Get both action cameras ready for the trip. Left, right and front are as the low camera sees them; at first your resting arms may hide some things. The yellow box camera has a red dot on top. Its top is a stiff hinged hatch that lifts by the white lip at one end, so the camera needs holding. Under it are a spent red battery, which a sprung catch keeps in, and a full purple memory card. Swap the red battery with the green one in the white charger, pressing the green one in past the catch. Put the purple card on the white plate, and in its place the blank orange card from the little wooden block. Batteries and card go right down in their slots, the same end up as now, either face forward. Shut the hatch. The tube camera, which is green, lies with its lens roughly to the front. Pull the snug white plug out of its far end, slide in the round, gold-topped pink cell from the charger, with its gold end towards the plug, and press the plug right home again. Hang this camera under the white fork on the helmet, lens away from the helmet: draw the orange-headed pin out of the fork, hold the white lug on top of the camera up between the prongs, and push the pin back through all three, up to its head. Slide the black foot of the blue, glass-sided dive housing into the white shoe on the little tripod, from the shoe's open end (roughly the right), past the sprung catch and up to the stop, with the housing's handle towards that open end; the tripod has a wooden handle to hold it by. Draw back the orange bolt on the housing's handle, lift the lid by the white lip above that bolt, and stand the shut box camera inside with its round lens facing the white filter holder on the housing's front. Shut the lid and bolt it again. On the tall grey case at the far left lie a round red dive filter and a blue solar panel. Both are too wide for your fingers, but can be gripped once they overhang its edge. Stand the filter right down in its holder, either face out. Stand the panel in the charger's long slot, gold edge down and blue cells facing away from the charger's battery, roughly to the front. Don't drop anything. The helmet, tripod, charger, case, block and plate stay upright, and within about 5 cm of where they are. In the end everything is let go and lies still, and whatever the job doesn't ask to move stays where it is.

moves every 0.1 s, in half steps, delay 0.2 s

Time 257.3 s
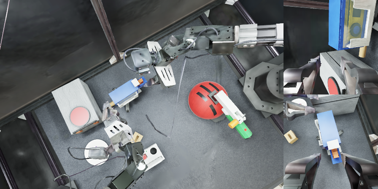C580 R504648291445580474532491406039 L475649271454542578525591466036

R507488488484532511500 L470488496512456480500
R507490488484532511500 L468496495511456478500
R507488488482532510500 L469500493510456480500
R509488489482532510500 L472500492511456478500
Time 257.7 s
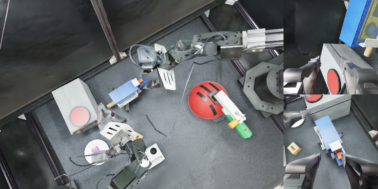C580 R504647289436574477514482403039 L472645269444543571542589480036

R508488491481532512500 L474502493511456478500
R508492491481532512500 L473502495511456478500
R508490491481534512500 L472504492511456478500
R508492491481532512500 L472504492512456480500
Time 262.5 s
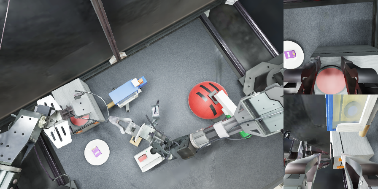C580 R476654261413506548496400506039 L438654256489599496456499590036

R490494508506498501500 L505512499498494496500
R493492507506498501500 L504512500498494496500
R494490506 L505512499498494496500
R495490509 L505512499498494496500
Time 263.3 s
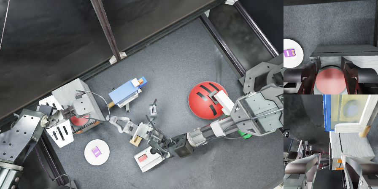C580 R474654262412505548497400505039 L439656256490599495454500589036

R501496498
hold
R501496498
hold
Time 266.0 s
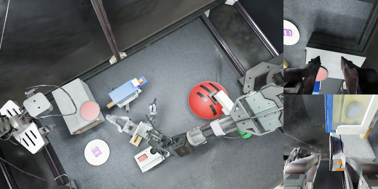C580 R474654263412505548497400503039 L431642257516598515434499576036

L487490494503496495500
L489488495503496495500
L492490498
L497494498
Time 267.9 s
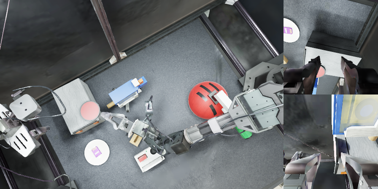C580 R471651265412504548498400504039 L428639256519597518431500573036

R484524511
R484524511
R484526511501500494500
R486524512
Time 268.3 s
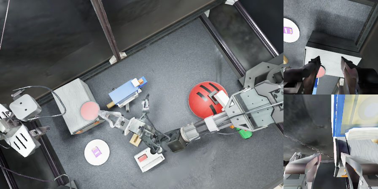C580 R467651266412504548498400504039 L428639256519597518431500573036

R486526512
R489526510
R494524506
R497526505
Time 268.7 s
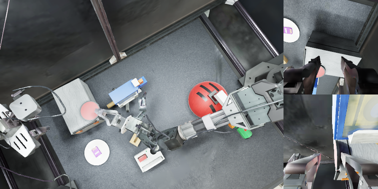C580 R465651268412504547497400504039 L428639256519597518431500573036

R498524503
R500524504
R500516504
R501510503
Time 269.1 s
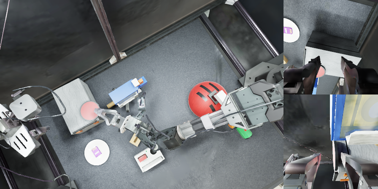C580 R464653268412505548497400504039 L428639256519597518431500573036

R501506503
hold
hold
hold
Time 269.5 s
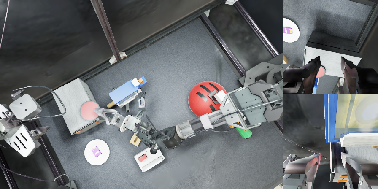C580 R464654268412505548496400504039 L428639256519597518431500573036

R501502498500500500460
R500500500500500500460
R507468497499500502475
R514436492499498502495
R533402480500496500500
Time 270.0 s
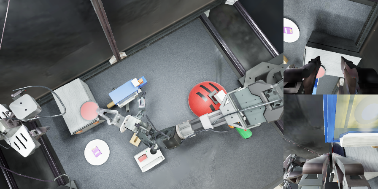C580 R464654269412506548496400504005 L428639256519597518431500573036

R549374466502494501500
R548394468510484495496
R540422480519474488496
R531452495524470484496
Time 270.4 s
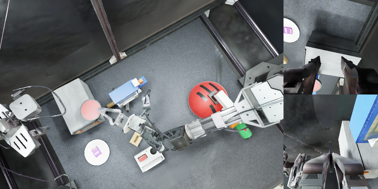C580 R469642267412506547494400502005 L428639256519597518431500573036

R526462504527468483496
R522470506527468483496
R520474505528468482496
R521480504528468482496
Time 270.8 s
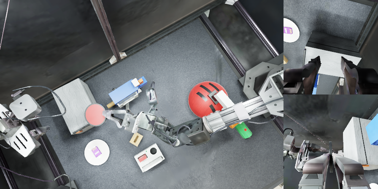C580 R474635265406510533486402488005 L428639256519596518431500573036

R520480503528468482496
R520482503526468481496
R520484505526468481496
R520486505525466482496
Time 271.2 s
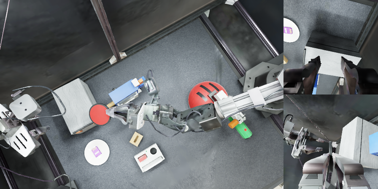C580 R477633265403518515478409465005 L428639256519596518431500573036

R520488505525466482496
R517486506527468483496
R514480504527470486496
R514482504527470486496
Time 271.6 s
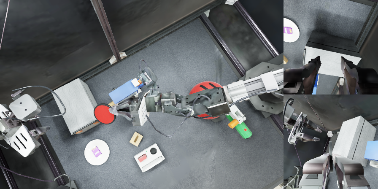C580 R479632266404529499476419446005 L428639256519596518431500573036

R513478506526468488496
R511486505526468488496
R510494506527468486496
R510482506527466491496
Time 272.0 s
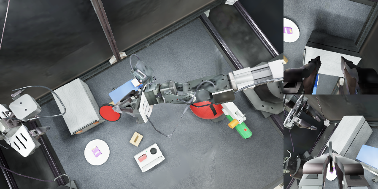C580 R482632267409540487481433428005 L428639256519596518431500573036

R513464506525466494496
R512470507523468493496
R511486505524468491496
R511492505527468491496
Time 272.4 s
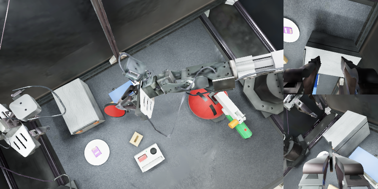C580 R484632268417551477493449414005 L428639256519596518431500573036

R511490505527468491496
R510494506525468490496
R510496506525466490496
R509498508525468490496
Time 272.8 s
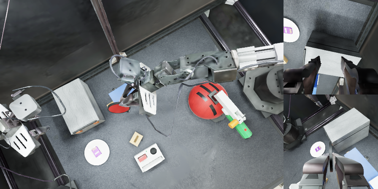C580 R487631269426560471509466406005 L428639256519596518431500573036

R509498508525468490496
R509498505526468488496
R510500506526468488496
R510500506525468490496
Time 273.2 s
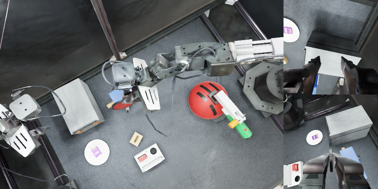C580 R490631271437571468528482406005 L428639256519596518431500573036

R509504508525468490496
R505516510521474489496
R501524510514480492496
R498526508509488494496
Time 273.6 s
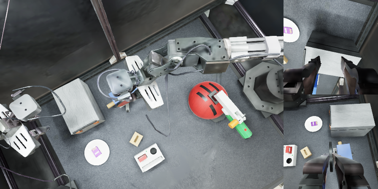C580 R492632272447579470544496410005 L428639256519596518431500573036

R494522506502496497496
R493516503
R492516502
R495518501
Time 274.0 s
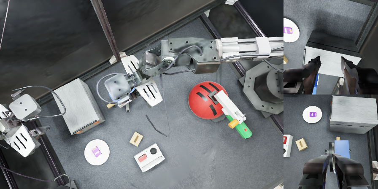C580 R492637275453584472553501415005 L428639256519596518431500573036

R497520501
R497520501
R497518498
R499514497
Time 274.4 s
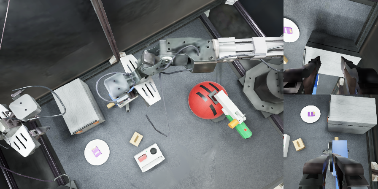C580 R491639276452583472553502415005 L428639256519596518431500573036

R499510497
R500508496
R500506496
R499506497
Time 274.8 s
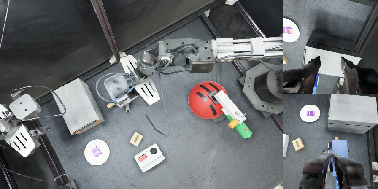C580 R491640276452583472553502415005 L428639256519596518431500573036

R499506497
R499504497
R502504497
hold
hold
